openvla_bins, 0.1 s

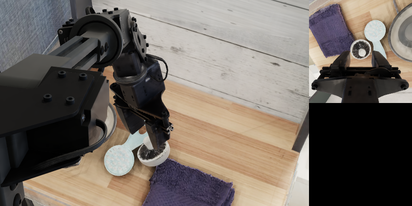R -10 34 644, 20 72 66, -68 -38 63, 42. Camera 599, 0 -59 -80

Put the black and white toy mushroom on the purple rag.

128 130 130 126 129 126 193
